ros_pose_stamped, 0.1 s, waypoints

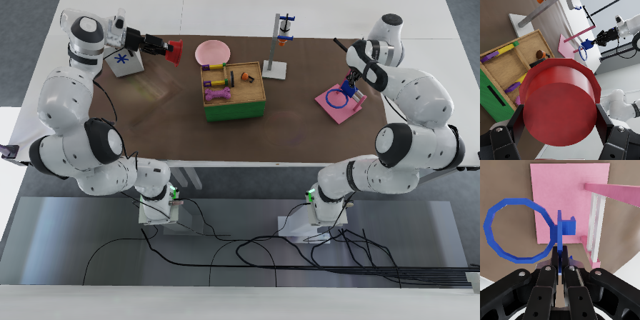R 444 -496 212, 0 -2 -100, 58 -81 2, 6. L 445 292 395, 7 -88 -48, -42 -46 78, 75. Camera -310 20 1193, 36 -1 -93, 1 -100 1
right_pose: {position: {x: 0.4445, y: -0.4963, z: 0.2116}, orientation: {x: 0.952, y: 0.305, z: 0.000, w: 0.008}}
right_gripper: {position: 0.0057}
left_pose: {position: {x: 0.4447, y: 0.2925, z: 0.3947}, orientation: {x: 0.842, y: -0.169, z: 0.141, w: 0.492}}
left_gripper: {position: 0.0752}

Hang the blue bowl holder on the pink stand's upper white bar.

right_pose: {position: {x: 0.4548, y: -0.5086, z: 0.1998}, orientation: {x: 0.951, y: 0.310, z: 0.002, w: 0.004}}
right_gripper: {position: 0.0003}
left_pose: {position: {x: 0.4443, y: 0.2933, z: 0.3944}, orientation: {x: 0.841, y: -0.168, z: 0.142, w: 0.494}}
left_gripper: {position: 0.0346}
